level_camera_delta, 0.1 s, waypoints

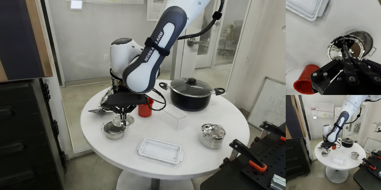R -78 430 626, -3 99 14, -98 0 -19, 2. Camera 519, 1 45 89, 100 -2 0

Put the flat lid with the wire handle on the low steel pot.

R494508506502501500499
